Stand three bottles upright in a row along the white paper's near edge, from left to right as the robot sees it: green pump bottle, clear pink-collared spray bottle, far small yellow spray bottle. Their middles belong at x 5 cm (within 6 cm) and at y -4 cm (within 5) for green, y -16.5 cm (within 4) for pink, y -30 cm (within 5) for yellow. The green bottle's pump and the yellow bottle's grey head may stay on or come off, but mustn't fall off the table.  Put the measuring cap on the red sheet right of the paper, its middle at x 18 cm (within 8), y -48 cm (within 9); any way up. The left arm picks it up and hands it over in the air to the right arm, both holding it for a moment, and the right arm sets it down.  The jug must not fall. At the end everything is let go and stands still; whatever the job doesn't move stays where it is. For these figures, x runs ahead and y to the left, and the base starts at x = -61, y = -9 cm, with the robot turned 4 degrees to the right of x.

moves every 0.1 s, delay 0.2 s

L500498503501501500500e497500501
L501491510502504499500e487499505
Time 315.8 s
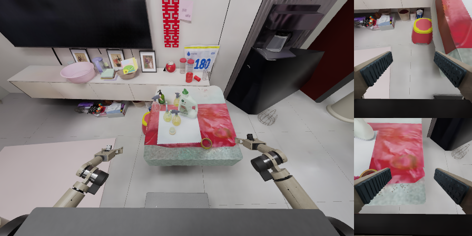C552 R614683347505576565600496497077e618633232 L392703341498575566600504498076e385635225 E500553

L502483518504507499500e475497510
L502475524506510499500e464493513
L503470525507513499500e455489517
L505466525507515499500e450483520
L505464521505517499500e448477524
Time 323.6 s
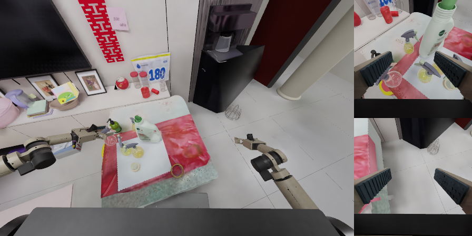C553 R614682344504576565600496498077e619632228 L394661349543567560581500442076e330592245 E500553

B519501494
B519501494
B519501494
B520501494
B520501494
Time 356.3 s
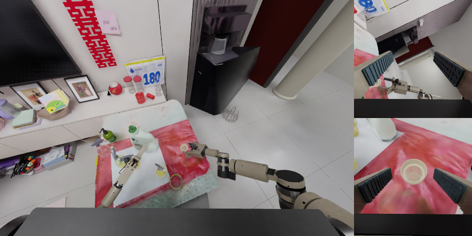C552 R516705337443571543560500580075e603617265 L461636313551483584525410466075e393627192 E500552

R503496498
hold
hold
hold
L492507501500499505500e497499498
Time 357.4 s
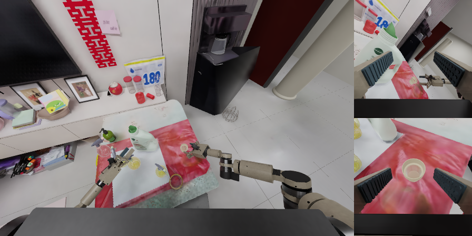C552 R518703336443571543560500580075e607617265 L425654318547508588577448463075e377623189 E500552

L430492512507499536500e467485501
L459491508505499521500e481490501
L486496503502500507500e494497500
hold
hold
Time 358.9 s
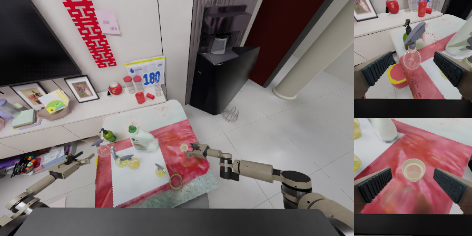C552 R518703336443571543560500580075e607617265 L358681321514557581598500482075e345610197 E500552

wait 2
L500503504500500500483
L500506509500500500483
L501506511500500500487
L501507511
L501507511
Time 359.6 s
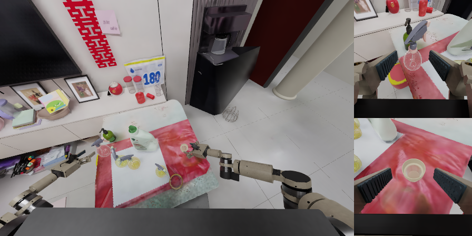C552 R518703336443571543560500580075e607617265 L358683324514558580598500482059e345611200 E500552

L501507512
L501507512
L502506511
L502506511
L502507511
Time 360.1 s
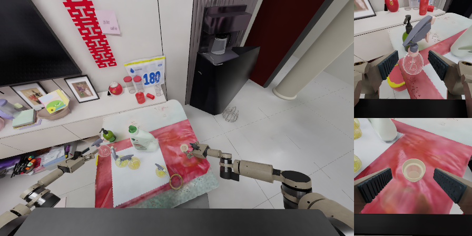C552 R518703336443571543560500580075e607617265 L359687330514558580598500483059e347615207 E500552

L502507511
L502506511
L501503507
L501503506
L501505507
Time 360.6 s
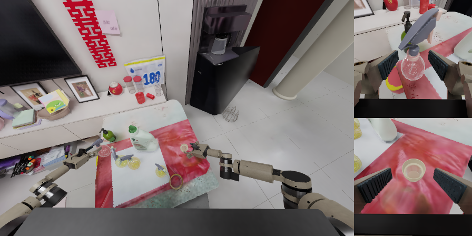C552 R518703335443571543560500580075e607617265 L359690335514558580598500483059e348618212 E500552

L501503506
L501500503501500500460
L500499501501500500460
L500500500500500500460
L500500500500500500471
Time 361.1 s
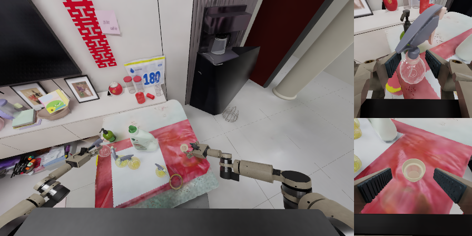C552 R518703336443571543560500580075e607617265 L360692337514557581598500483030e349619214 E500552

L500500500500500500472
L500500500500500500472
L500500500500500500472
L500495500
L500490500
L500490500
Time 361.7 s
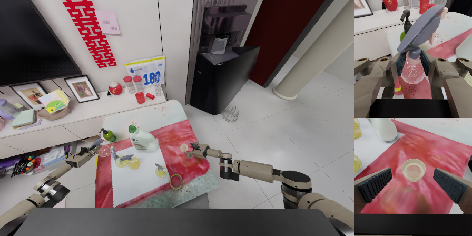C552 R518703336443571543560500580075e607617265 L360691337514557581598500483029e349618214 E500552

L500490500
L500490500
L500490500
L500491500
L500491500
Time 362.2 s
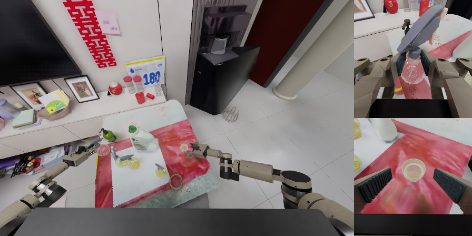C552 R518703336443571543560500580075e607617265 L360686337514557581598500483029e346616212 E500552

L500494500
hold
hold
hold
L500501496500501500490e498498497
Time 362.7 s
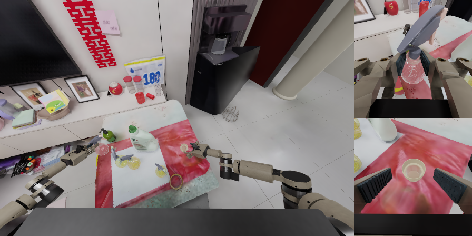C552 R518703336443571543560500580075e607617264 L360683337514557581598500482029e344614210 E500552

L504503484500504501490e496493489
L509505468500508501490e493487479
L514506453500512501490e490481471
L520506441499515500490e489475467
L526503433499517499490e488469468
L531499428498518497490e488466470
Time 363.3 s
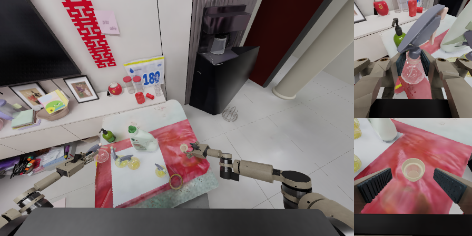C552 R518703336443571543560500580075e607617265 L367685317529557577593501464029e340606201 E500552

L534495426497518495490e489465475
L533491430497517495490e490467480
L530489438497515495490e491471486
L523489452497512495490e493478491
L513493472498507496490e497488496
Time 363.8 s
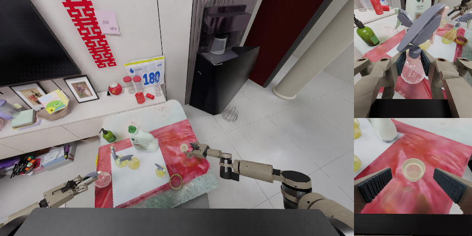C552 R517703335443571543560500580075e607617265 L384680279557555560576491436029e335590188 E500552

L504498490e499496499
hold
hold
hold
hold
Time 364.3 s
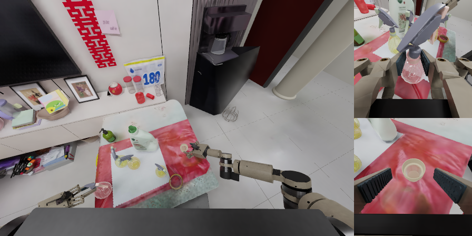C552 R518703335443571543560500580075e607617265 L387679272563554556572487431029e333586188 E500552

L503501502e500502501
L512505505500502500490e500508506
L524508510500504499490e499515513
L533509514501505498490e498520519
L541509516501507499490e497523525
L547509517501509500490e497524531
L550506517502510500490e498524536
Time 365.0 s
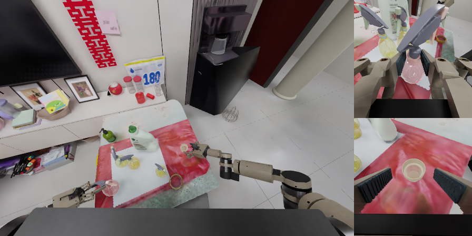C552 R517703335443571543560500580075e607617265 L402683277568554550566487426029e333594196 E500552

L550503515503512501490e498521539
L547501512503513502490e499518541
L542500510504512503490e499514540
L535499507504512504490e500509538
L528498504504511504490e500506534
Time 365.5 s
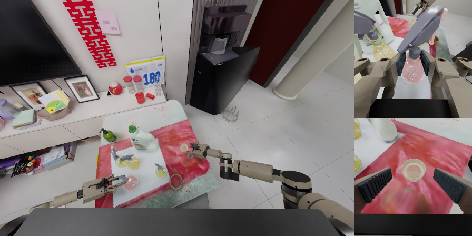C552 R518703335443571543560500580075e607617264 L428686283576554537548493412029e332604215 E500552

L520498504504508504490e500503527
L514498502503507503490e500502520
L508499501501504502490e500501512
L503500501e501501503
hold
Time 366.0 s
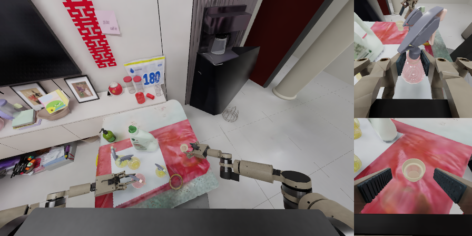C552 R518703335443571543560500580075e607617264 L438686284577558528534500406029e332606228 E500552

hold
hold
hold
L500504500
L500509500
L500510501
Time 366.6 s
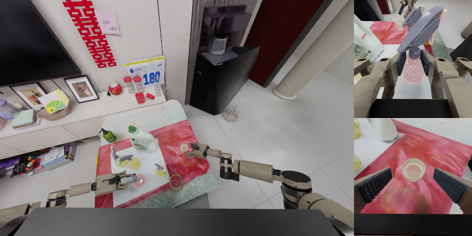C552 R518703335443571543560500580075e607617264 L439687283577558528534500406029e333606229 E500552

L500510501
L500508500
L500506500
L500503501500500500530
L500500501501500500530
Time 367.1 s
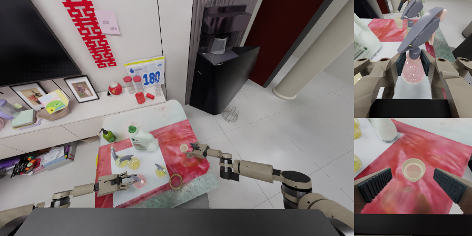C552 R518703335443571543560500580075e607617264 L439691283577557528534500406029e335609229 E500552

L499500500501500500525
L500500499500500500508
hold
hold
hold
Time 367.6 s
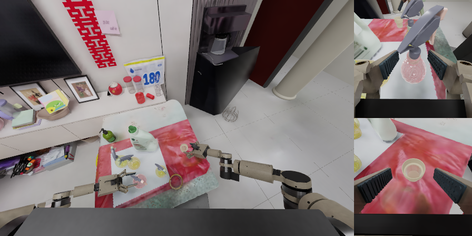C552 R518703335443571543560500580075e607617264 L439692284577557528534500406057e334608228 E500552

L496496499
L493493498
L493492497
L493492497
L492492497
L492491496
L492492496
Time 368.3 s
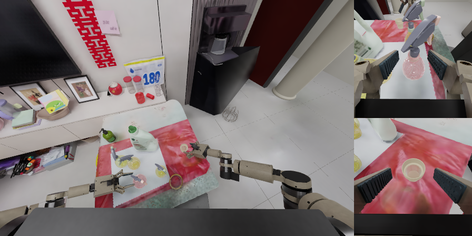C552 R518703335443571543560500580075e607617264 L435687282577557528534500406057e331605227 E500552

L492493497
L493493497
L494492497
L497496498
hold
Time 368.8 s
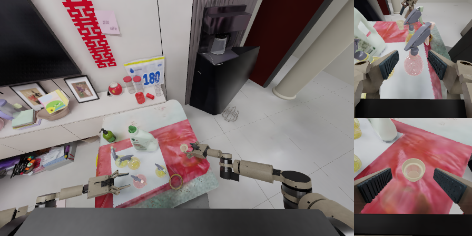C552 R518703335443571543560500580075e607617264 L431683281577557528534500406057e328600226 E500552

hold
hold
L473517504497497506500e495492503
L411548513492491520500e486476509
L367557521491487529500e482465513
L392535519495489522500e488474510
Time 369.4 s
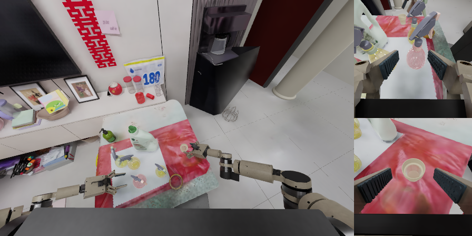C552 R518703335443571543560500580075e607617264 L412693284566569529540500409057e326596227 E500552

L456511508499496509500e496490503
L494502501
hold
hold
hold
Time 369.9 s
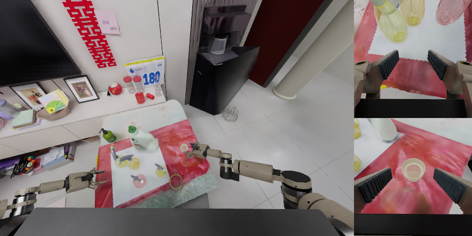C552 R518703335443571543560500580075e607617265 L385702289548582532549505413057e322588230 E500552

L495498510500497500500e500500503
L484495537502488501500e502504505
L471489568504478501500e505510507
L462480588505471498500e507513512
L458470596507467495500e509514516
L459463593507466493500e510514518
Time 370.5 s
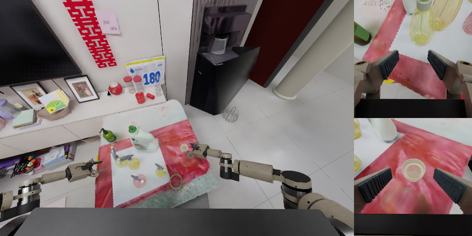C552 R517703335443571543560500580075e607617264 L373698316535580548574508433057e324591233 E500552

L464461580506470491500e510512520
L473465561506477491500e508508517
L485477536504486494500e505505511
L495491513502495498500e502502504
L500498503
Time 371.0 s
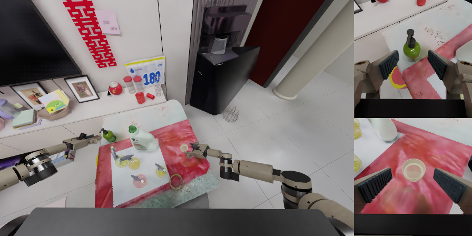C552 R518703335444571543560500580075e607617264 L357681353516571568597500477057e328597241 E500552

hold
hold
hold
L501503504
L503507507
L503508509
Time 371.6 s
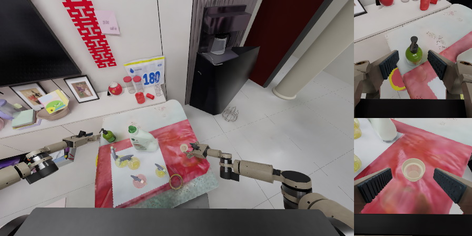C552 R518703335443571543560500580075e607617264 L357681354516571569597500478057e329598243 E500552

L503509510
L503508510
L503508509
L503508509
L503508510
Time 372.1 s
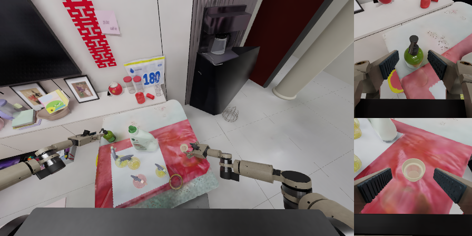C552 R518703335443571543560500580075e607617264 L358686359516571569597500478057e333601247 E500552

L503508510
L503508510
L502508510
L502507509
L502504506
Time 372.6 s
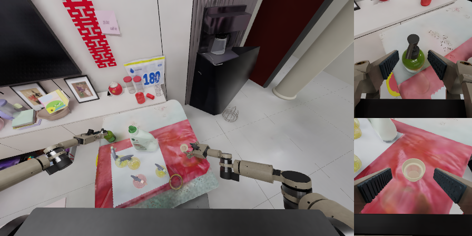C552 R518703335443571543560500580075e607617264 L360692364516571569597500478057e337604252 E500552

L502504506
L501505507
L501503505
L501501502500500500460
L501500501500500500460
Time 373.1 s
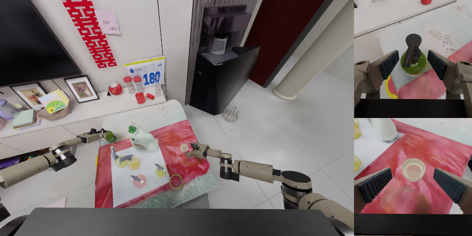C552 R518703335443571543560500580075e607617264 L360694367516571569597500478057e340606256 E500552

L500499501500500500460
L500499500500500500472
L500499500500500500473
L500499500500500500473
L500499501500500500473
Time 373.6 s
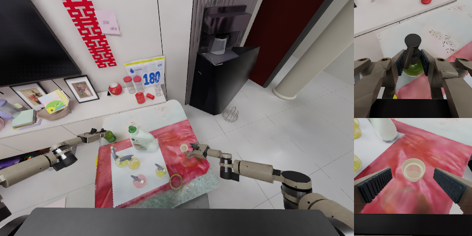C552 R518703335443571543560500580075e607617264 L360695367516571569597500478028e340605256 E500552

L500495501
L500490500
L500490500
L500490500
L500490500
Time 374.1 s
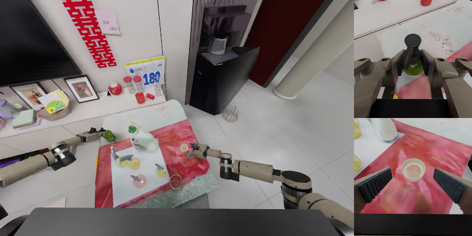C552 R518703335443571543560500580075e607617264 L360691367516571569598500478028e339604256 E500552

L500490500
L500490500
L500491500
L500495500
hold
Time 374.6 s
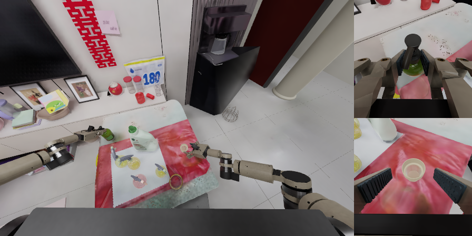C552 R518703335443571543560500580075e607617264 L361686368516571569598500478028e336601256 E500552

hold
hold
L499499497500502501490e497497498
L497498487501508504490e490491492
L496498474502515507490e482483486
L498499461501520508490e477475483
